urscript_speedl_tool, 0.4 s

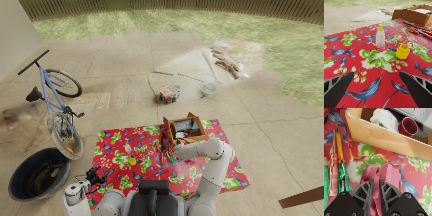R 167 1106 538, 16 86 48, 91 -32 27, 9. L -438 1057 364, 36 57 74, 90 -1 -43, 82. Camera 1186, -1 73 68, 100 1 0

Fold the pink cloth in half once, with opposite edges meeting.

speedl(in_tool([-0.016, -0.048, 0.036, -0.08, 0.00, -0.03]), a=5) # right
rq_move(254) # right
speedl(in_tool([0.000, 0.000, 0.000, 0.00, 0.00, 0.00]), a=5) # left
rq_move(0) # left
